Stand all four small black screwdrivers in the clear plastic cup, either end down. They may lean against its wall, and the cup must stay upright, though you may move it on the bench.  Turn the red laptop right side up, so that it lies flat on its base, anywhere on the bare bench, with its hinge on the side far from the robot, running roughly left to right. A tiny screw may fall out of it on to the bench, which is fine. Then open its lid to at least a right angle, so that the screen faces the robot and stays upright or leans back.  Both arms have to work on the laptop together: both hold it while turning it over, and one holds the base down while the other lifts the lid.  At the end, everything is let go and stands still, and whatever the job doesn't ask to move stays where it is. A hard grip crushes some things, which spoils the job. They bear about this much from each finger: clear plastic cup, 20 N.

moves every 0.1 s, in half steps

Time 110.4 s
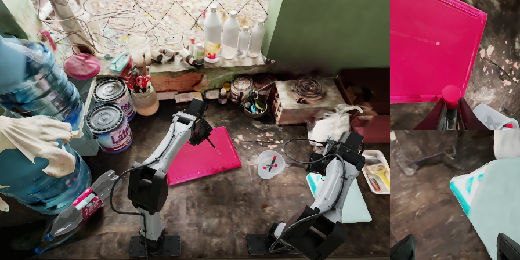C556 R617700341523593529590491458070 L509702381531589535577455546012

L533444490532520508490
L541444486531524510490
L545442489535528510490
L533446492532520508490
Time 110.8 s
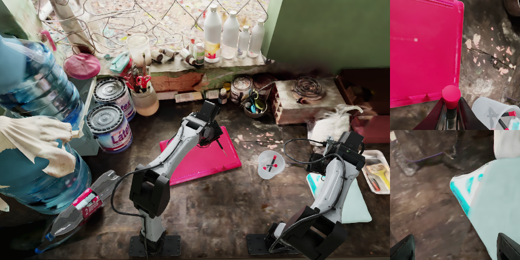C556 R617700341523593529590491458070 L519700378533585540584454528012

L539444486532524508490
L545442489536526508490
L535444492532522506490
L541446488532524508490
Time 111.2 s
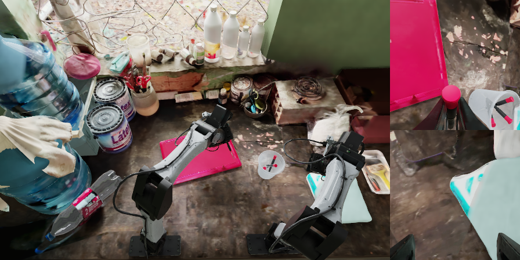C556 R617700341523593529590491458070 L528698376537582544589455510012

L547446489536526508490
L535448492532520506490
L541452490532524508490
L547454493533526510490
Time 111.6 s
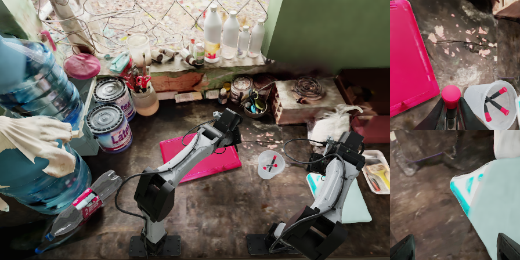C556 R618700341523593529590491458070 L537695374541578548590457492012

L536456496530520508490
L546462495530524508490
L556462499534526508490
L546466503528520506490
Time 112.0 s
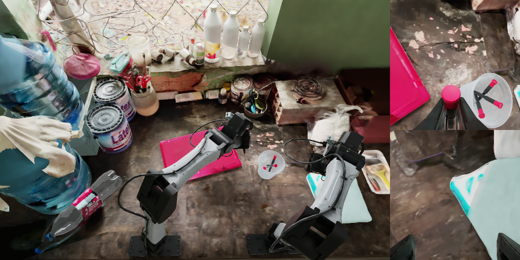C556 R618700341523593529590491458070 L547694371546574549589462473012

L554468499530524508490
L562458504536526506490
L550454505532520504490
L556458499532524506490
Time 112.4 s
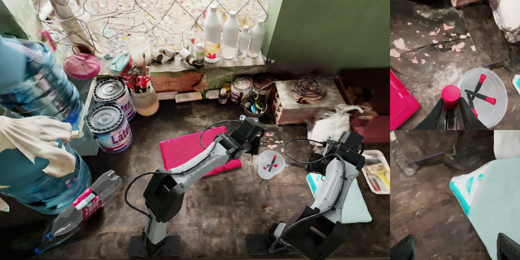C556 R618700341523593529590491458070 L556695368551571550585469457012

L564456504534528506490
L552456507530522504490
L552458501530522504490
L550456503530520502490
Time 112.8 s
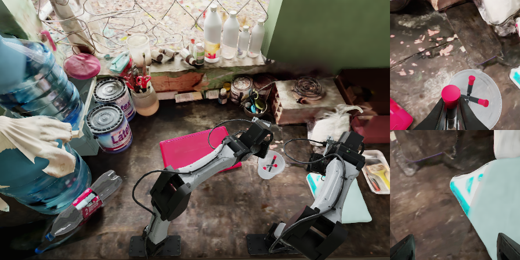C556 R618700341523593529590491458070 L565695367555567549579478443012

L554452503530522502490
L536456506524514501490
L529456510522512499490
L527454510522510497490
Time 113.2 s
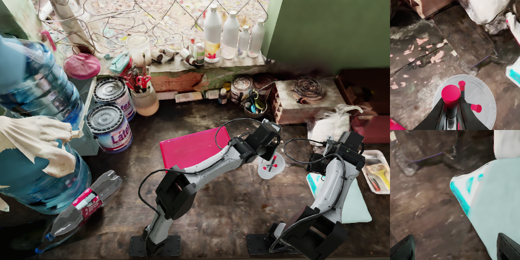C556 R618700341523593529590491458070 L571695365558565549573484433012

L532454508520510497490
L528456506518508497490
L524456507518508497490
L521456509516506495490
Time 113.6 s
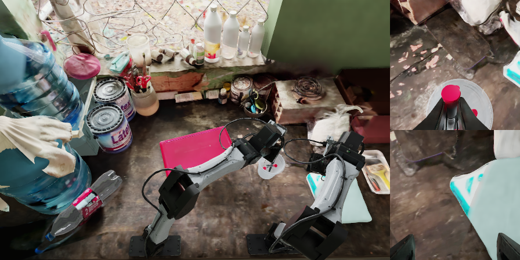C556 R618700341523593529590491458070 L575695365560564548569489429012

L523454509516506495490
L523456509516506495490
L519456509514504495490
L511458511512502495490
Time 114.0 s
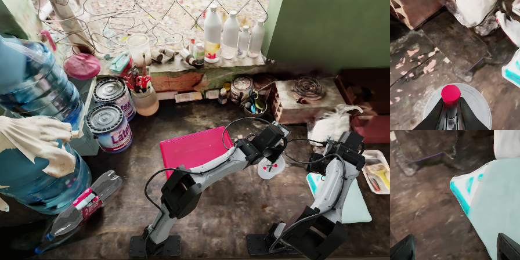C556 R618700341523593529590491458070 L577695364561563548566492426012

L507456510510500495490
L505456510510500493490
L505456510510498493490
L505458510508498492490
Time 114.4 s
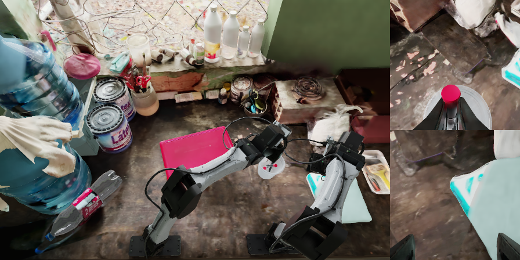C556 R618700341523593529590491458070 L578693365562562548566492425012

L503462510506498494490
L502472508506498496490
L498488504
L496498502
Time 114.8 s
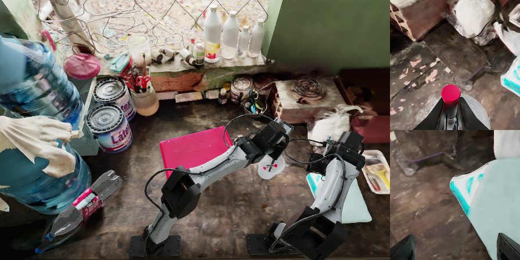C556 R618700341523593529590491458070 L579689366563559551566493425012

hold
hold
hold
L502528498
L504556498
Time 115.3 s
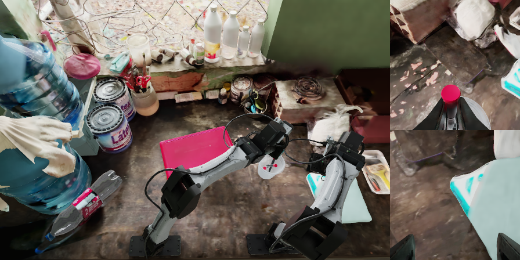C556 R618700341523593529590491458070 L580689367564557552566493425012

L500590494
L493614490494500508490
L493590490494500508490
L491592489494500508490
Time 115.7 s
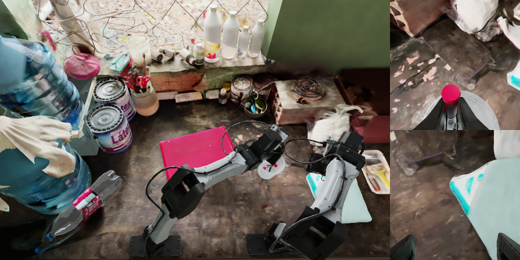C556 R618700341523593529590491458070 L580700366564556552566493425012

L494598492496500504490
L492594492494500508490
L491598489491500510490
L492590492494500508490
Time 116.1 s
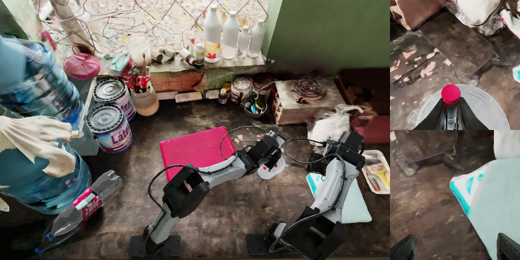C556 R618700341523593529590491458070 L580708366565555552566493425012

L490574491494500506520
L491562489494500508521
L492546492494500508516
L492538492494500506500
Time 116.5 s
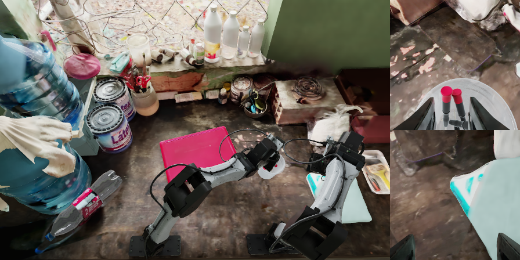C556 R618700341523593529590491458070 L579712366565556552566493425032

L492538494494500506500
L492538494494500506500
L494534494494500506500
L496524496
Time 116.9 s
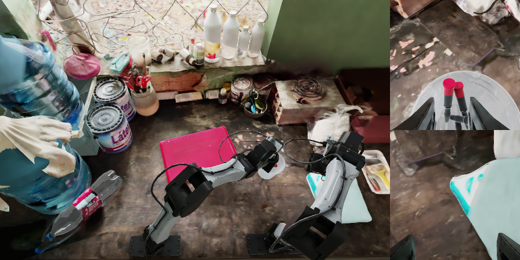C556 R618700341523593529590491458070 L579716365563558551566494425032

L498480498
L498442498
L502406500
L512362507507500486500
